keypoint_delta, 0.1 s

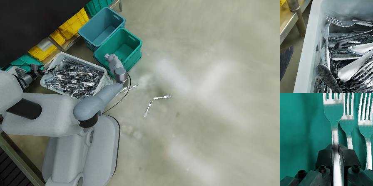R -294 1297 665, -15 95 29, 64 -13 76, 9. L -796 991 494, 24 60 76, 96 -1 -29, 101. Camera 1365, 0 97 25, 100 0 0

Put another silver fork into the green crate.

R501526502509500505497502491
